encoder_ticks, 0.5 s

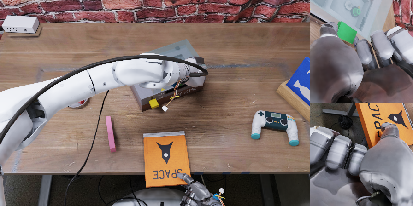R joints -100 -26 -8 -134 80 -31 -42, 292 -64 4, 55 83 -13, 16 5 99, 37, tips -62 -141 235, -59 -187 235, -28 -145 134, -8 -148 133, 10 -153 129. L joints -11 27 82 -93 70 -22 -27, 604 -75 134, 64 31 -70, 44 -90 -1, 39, tips -70 143 219, -70 192 220, -32 146 134, -10 144 129, 6 152 117. Camera 40 13 880, 53 1 -85, 1 -100 0
909,1754,1957,525,2957,1699,1569,37,-62,-141,235,-59,-187,235,-28,-145,134,-8,-148,133,10,-153,129,1927,2358,2984,993,2844,1795,1740,39,-70,143,219,-70,192,220,-32,146,134,-10,144,129,6,152,117

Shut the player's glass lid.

909,1754,1957,525,2957,1699,1569,36,-62,-141,235,-59,-187,235,-28,-144,134,-8,-148,132,10,-153,129,1933,2355,2985,1000,2847,1800,1746,36,-70,143,219,-70,192,220,-32,146,134,-10,144,129,6,152,117
